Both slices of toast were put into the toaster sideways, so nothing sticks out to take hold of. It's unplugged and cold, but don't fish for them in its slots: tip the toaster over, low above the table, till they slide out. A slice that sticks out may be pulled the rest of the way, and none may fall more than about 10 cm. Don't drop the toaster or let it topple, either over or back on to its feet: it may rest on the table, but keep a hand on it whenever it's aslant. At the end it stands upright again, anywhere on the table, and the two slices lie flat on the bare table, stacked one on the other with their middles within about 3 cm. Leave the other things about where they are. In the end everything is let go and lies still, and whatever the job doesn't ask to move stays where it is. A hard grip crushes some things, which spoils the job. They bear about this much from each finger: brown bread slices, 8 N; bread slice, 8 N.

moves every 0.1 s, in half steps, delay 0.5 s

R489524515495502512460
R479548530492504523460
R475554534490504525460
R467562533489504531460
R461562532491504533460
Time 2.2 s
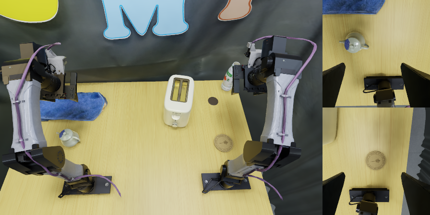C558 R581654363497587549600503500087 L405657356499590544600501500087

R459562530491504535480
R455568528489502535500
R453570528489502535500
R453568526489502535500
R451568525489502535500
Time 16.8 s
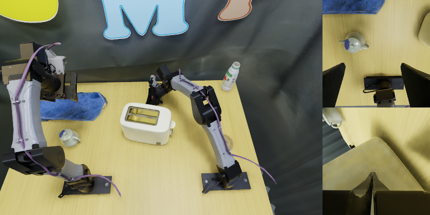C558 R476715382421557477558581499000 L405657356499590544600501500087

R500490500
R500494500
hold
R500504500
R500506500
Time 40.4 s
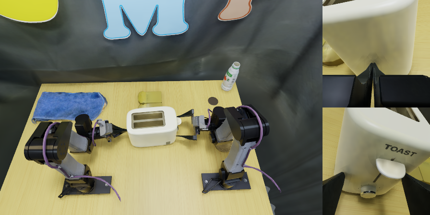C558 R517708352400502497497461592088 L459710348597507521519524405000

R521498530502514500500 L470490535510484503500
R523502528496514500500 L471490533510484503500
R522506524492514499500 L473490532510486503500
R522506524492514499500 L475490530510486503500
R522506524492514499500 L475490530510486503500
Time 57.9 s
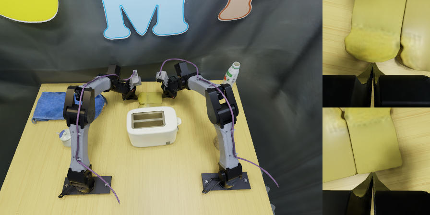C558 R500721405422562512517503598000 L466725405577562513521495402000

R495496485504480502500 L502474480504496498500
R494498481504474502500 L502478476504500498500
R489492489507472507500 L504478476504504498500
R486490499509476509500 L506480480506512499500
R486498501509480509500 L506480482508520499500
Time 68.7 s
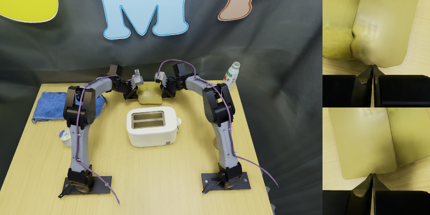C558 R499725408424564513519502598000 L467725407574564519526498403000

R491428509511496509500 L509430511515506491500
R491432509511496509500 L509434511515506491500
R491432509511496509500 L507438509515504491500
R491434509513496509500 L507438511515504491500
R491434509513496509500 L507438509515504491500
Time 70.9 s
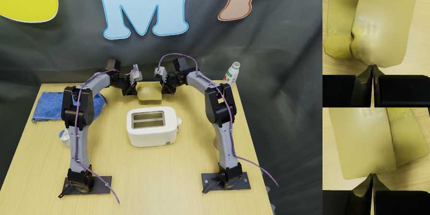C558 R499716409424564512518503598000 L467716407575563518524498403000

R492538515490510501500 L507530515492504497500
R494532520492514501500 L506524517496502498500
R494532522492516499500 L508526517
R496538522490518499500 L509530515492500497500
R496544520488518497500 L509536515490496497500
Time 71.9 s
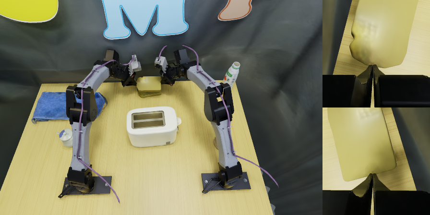C558 R498708421423560523526497596000 L466710419576561522526503403000

R497572494486500497500 L506556499490500499500
R495570491488498497500 L506554497490500499500
R495564493490498499500 L506550497492502499500
R495560493490496499500 L507550495492502499500
R495566489490496499500 L507556493492504499500
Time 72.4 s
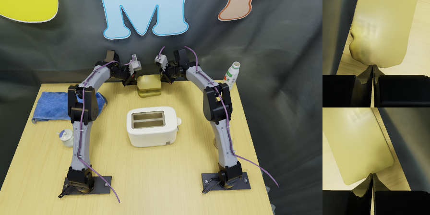C558 R498710426425559530535496594000 L466712423575561525529503404000

R495568489490494499500 L507558493492504499500
R495566487490492499500 L507558491492506499500
R495562485490492499500 L507554489490504499500
R495556487490494499500 L507548489490504499500
R495548487492494499500 L507542491492504499500
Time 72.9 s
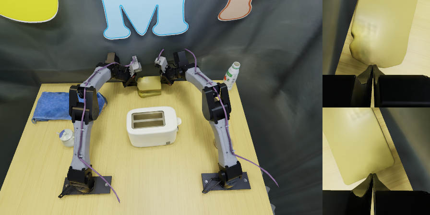C558 R498714426426560529535498594000 L466716423575561525529502404000

R495546487492496499500 L507540491492504497500
R495546487490496499500 L507540491492504497500
R495546487490496499500 L507540491492504499500
R495540489492496499500 L507534491492502499500
R495530491494496501500 L507524493
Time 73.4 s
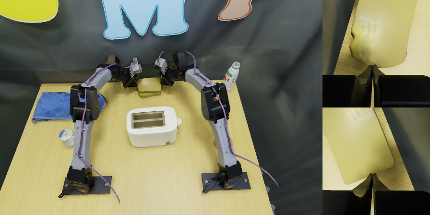C558 R498717426426560528534498594000 L466718424575561524529502404000

R495526491494496501500 L507518495
R495526491494496501500 L507518495
R495526491494496499500 L507518495
R495526491494496499500 L507516495
R495526491494498499500 L507516495
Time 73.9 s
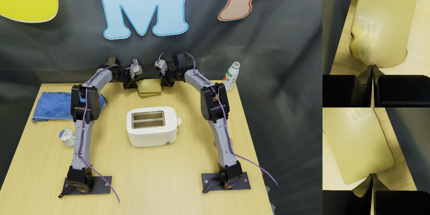C558 R498720426426561527534499594000 L466721423576562522528501404000

R495526491 L507516495
R495524491 L507516495
R495524491 L507514495
R495524491 L507514495
R495530491496496502500 L507520495
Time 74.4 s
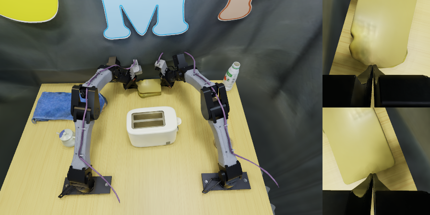C558 R498720426426561527533499594000 L466721423576562522528500404000

R495534491496496502500 L507524495496504500500
R495540489494494499500 L505528492
R497546486494494499500 L507530493
R497548488494492499500 L505532492496504500500
R497550486494492499500 L505534492496506500500
R497546486492494499500 L505532492496504500500
R495540485492496499500 L505528494
R495536485492498497500 L505526492
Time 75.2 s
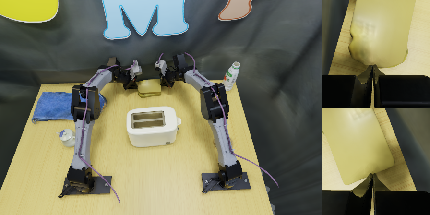C558 R498721426425561527532499595000 L466722423576562522527500404000

R497536486492498497500 L505526492
R495536485492498497500 L503526492
R495536485492498497500 L503526492
R495536485492498497500 L503526492
R495536485492498497500 L505526492
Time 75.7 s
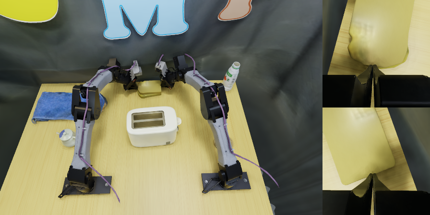C558 R498723427424560525530498595000 L466723423576561521526500403000

R507524487492498497500 L493516491
R517512488492498497500 L483506492
R525506488492498499500 L473500491
R533500493 L466496497498498502500
R538494500 L462496502
R538496506498504496500 L461496506502494504500
R549486511501508494500 L451490505501492506500
R559474516503510492500 L441482504499490508500
R557474518505510492500 L443484505499490508500
R550472523509510493500 L448482513505490509500
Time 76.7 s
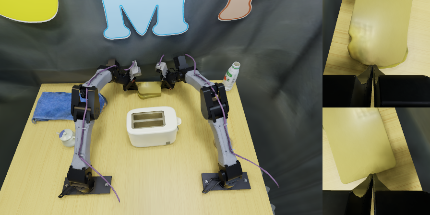C558 R498723424422560521527502596000 L466723421578560517523498403000

R548472527511512493500 L452482517507488511500
R548472527509512493500 L454484518507488511500
R550472527509514493500 L452484517507488511500
R550474527509514491500 L452484517507488511500
R544478522507512491500 L456488514505490511500
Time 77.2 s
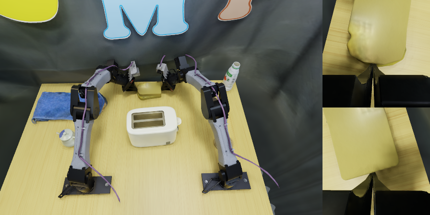C558 R499724421421560515524507597000 L465722419580558514521494402000

R531496515505510492500 L469496509503492510500
R516512506501506492500 L484508500499496508500
R506520499499502494500 L494514495497498506500
R502512500 L499512494
R500510496 L500506496
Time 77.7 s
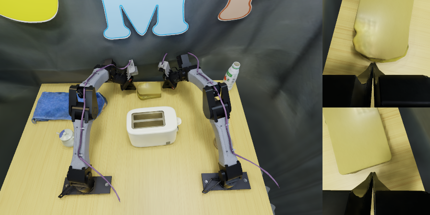C558 R501721423421559518525505597000 L463721420580558516523496403000

R498510496
R498508496 L504498498
R496508496 L504498500
R496508496 L504498498
R498508496
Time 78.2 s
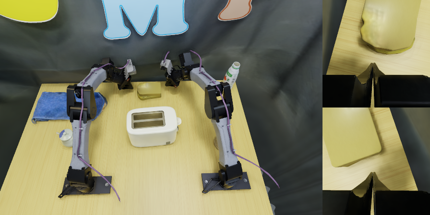C558 R505719425424561523529500596000 L459720421576561520527499404000

R498506498
R498506498
R498504498
R498504500
R498504500
R498504500
R498504500
R498504500
R511484489498496502540 L491480489500502498540
R522466478498494502540 L480460480500502498540
R529444471502490502540 L472444473502504498540
R537420473508490505540 L464436476504502498540
R538394478514488505540 L460442476504502498540
R536384479515488508523 L460448474502504500523
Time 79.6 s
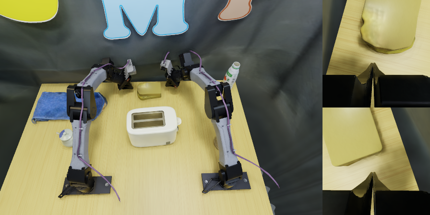C558 R505719425424561523529501596000 L458721421576561520527499404000

R534390477515486508506 L463452472502504500506
R534396479515486508500 L464450478506504499500
R523414492518490506500 L475460494508504499500
R509426507520494506500 L486474503508502499500
R501436512518496506500 L493490509506502499500
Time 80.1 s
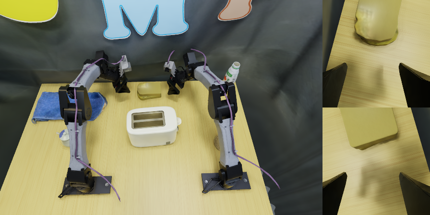C558 R511717417425564514525508597081 L454709416577561519526498403081

R499442510516498506500 L495494510
R499444510516498506500 L497494510
R499446510514500505500 L495494512
R499452510512500505500 L495496510
R501466508508500505500 L495502508
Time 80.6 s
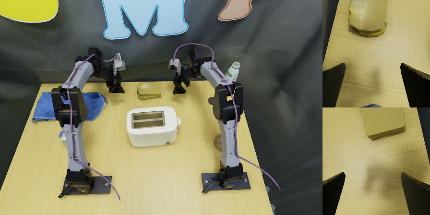C558 R517708412424564509518508598086 L449702410577562516524496403086

R502486504 L498508502
L500510502
R502506500 L500510500
R500506500 L500510500
R500506500 L500510500
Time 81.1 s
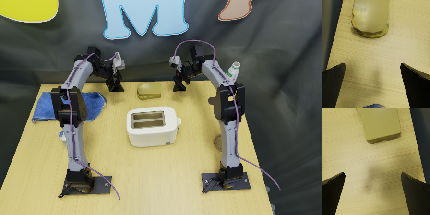C558 R516701413422562512517503598086 L449700411577561518523499403086

R500506500 L500510500
R500506500 L500508500
R500506500 L500508500
R500506500 L500508500
R500504500 L500508500
R500504500 L500504500
R500504500
R500504500
R500504500
R500504500
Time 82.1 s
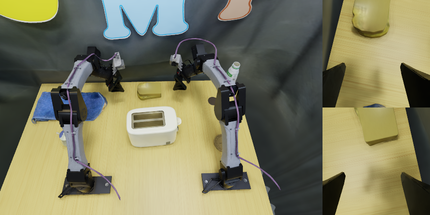C558 R516700413422561513517502598086 L448700411577561517523498403086

R500504500
R500504500
R500504500
hold
R500504500
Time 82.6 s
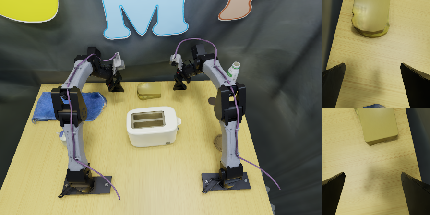C558 R516700413422561513517502598086 L448700411577561517523498403086

R500504500
hold
hold
hold
hold
